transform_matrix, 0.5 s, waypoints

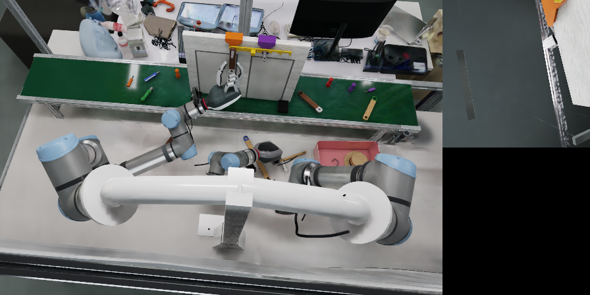R 443 -178 37, 22 12 -97, 49 -87 0, 37, tips -35 103 202, -33 156 203, -24 122 123, -46 121 109, -64 115 91. L 653 40 538, 81 -3 59, -2 -100 -3, 39, tips 40 103 198, 36 157 199, 26 121 119, 47 120 105, 66 113 87. Camera -203 24 1623, 40 3 -92, 8 -100 0
right matrix: 0.841 0.494 0.222 0.443 0.478 -0.869 0.124 -0.178 0.254 0.002 -0.967 0.037; gripper: 0.037; thumb: -0.035 0.103 0.202; index: -0.033 0.156 0.203; middle: -0.024 0.122 0.123; ring: -0.046 0.121 0.109; little: -0.064 0.115 0.091
left matrix: -0.590 -0.020 0.807 0.653 -0.009 -0.999 -0.031 0.040 0.807 -0.025 0.589 0.538; gripper: 0.039; thumb: 0.040 0.103 0.198; index: 0.036 0.157 0.199; middle: 0.026 0.121 0.119; ring: 0.047 0.120 0.105; little: 0.066 0.113 0.087

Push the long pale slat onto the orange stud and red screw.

right matrix: 0.840 0.494 0.224 0.434 0.477 -0.869 0.128 -0.138 0.257 -0.001 -0.966 0.017; gripper: 0.044; index: -0.033 0.155 0.203
left matrix: -0.590 -0.020 0.807 0.652 -0.009 -0.999 -0.031 0.039 0.807 -0.025 0.590 0.538; gripper: 0.048; index: 0.036 0.156 0.199
